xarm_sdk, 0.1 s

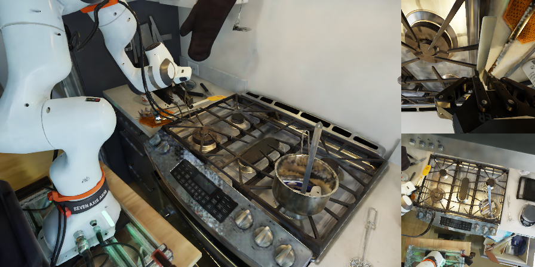R 593 198 95, 43 -9 -90, 20 98 0, 15. Camera -75 -523 631, 58 57 -59, 69 -73 -2
arm.set_servo_cartesian([592.8, 197.6, 94.7, 180.0, 26.3, 168.7])
arm.set_gripper_position(148)

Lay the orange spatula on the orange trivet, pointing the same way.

arm.set_servo_cartesian([610.3, 237.7, 101.3, 180.0, 28.0, 166.3])
arm.set_gripper_position(0)
